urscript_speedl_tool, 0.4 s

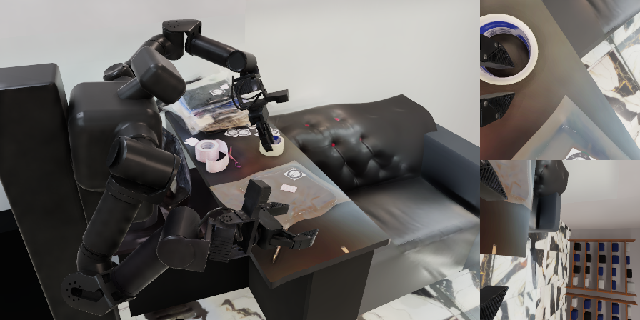R 167 680 775, 81 26 52, 54 -1 -84, 103. L 116 802 1332, 34 94 -7, -22 0 -98, 34. Camera 844, 0 54 84, 100 0 0

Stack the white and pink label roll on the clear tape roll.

speedl(in_tool([0.000, 0.000, 0.000, 0.00, 0.00, 0.00]), a=5) # right
rq_move(0) # right
speedl(in_tool([0.006, -0.001, -0.019, -0.01, -0.01, 0.00]), a=5) # left
rq_move(166) # left
